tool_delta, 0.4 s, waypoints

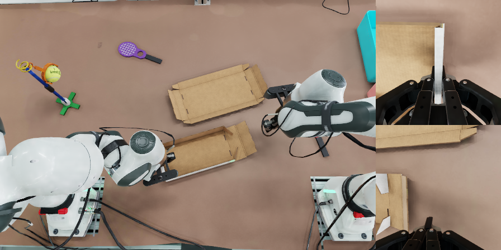R 272 943 304, -25 96 -7, 93 26 26, 0. L -152 1014 184, 0 100 0, -95 1 -30, 9. Camera 1036, -4 94 33, 100 4 0

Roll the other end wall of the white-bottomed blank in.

R503506531514499499536 L500500500500500500491
